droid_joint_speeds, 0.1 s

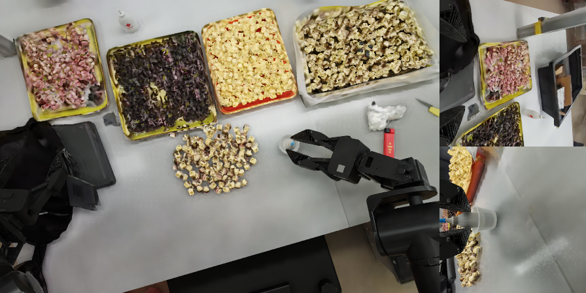R joints 23 -14 -9 -110 -163 -16 -57, 343 -206 51, 47 60 -65, -79 62 -1, 24. L joints 7 7 19 -116 -13 47 -42, 482 326 129, 78 -23 -59, -27 -96 1, 92. Camera 306 -77 861, 10 4 -99, -28 -96 -7

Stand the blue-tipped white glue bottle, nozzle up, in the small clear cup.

[-0.01, 0.00, 0.00, 0.01, 0.00, 0.01, 0.00, 0.87, 0.00, 0.00, 0.00, 0.00, 0.00, 0.00, 0.00, 0.00]
